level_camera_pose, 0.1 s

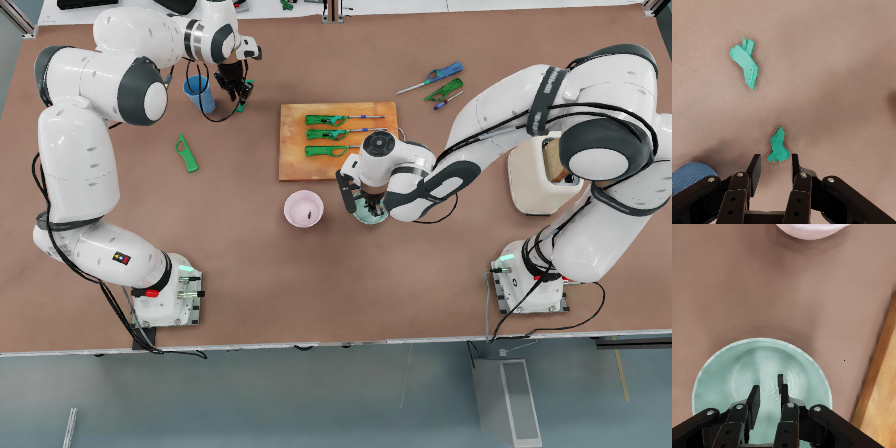R 94 1063 431, 1 100 0, -29 1 96, 25. L -346 1053 816, -7 99 -14, 88 0 -47, 34. Camera 1098, -1 94 33, 100 1 0
R523766358501600500471501596025 L414763454493599486588500453034

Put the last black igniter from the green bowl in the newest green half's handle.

R522768358501600499472501596025 L414763454493599486588499453034
